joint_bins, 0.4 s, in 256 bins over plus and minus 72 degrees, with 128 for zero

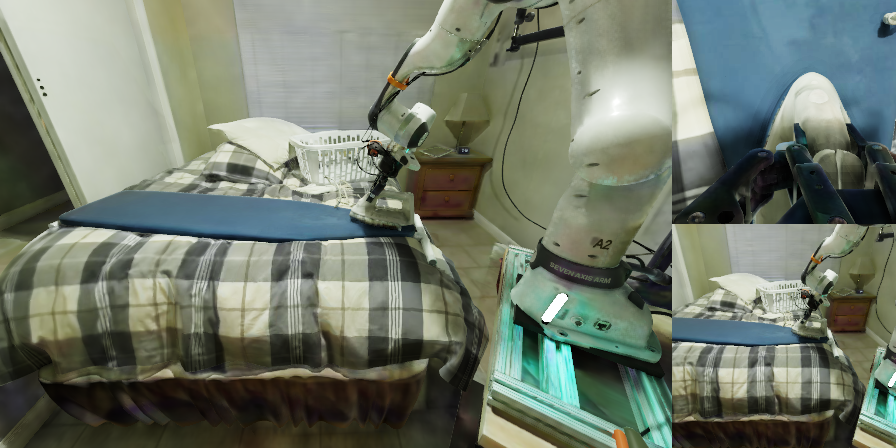R joints -20 25 -8 -125 65 153 72, 541 -252 128, 40 19 -89, 41 -91 -1, 32. Camera 150 585 493, 48 -74 -46, -84 -55 1

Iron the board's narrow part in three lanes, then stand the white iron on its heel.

139 141 135 150 136 147 155 0
